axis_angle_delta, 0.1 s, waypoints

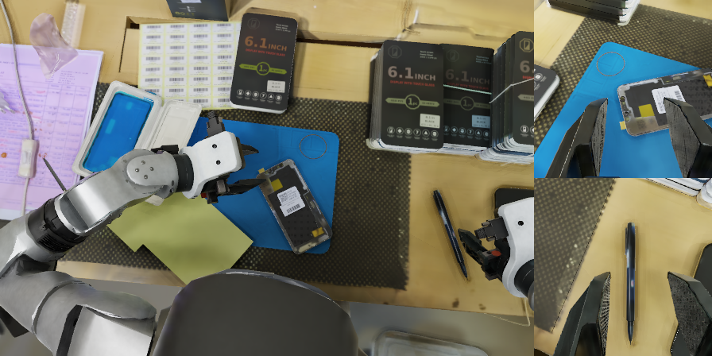R 208 -268 88, 50 27 -82, 47 -88 0, 39. L 230 53 93, 36 -75 -55, -90 -44 1, 39. Camera 110 13 690, 18 4 -98, 21 -98 0

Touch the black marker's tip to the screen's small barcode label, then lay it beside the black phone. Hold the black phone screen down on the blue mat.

done
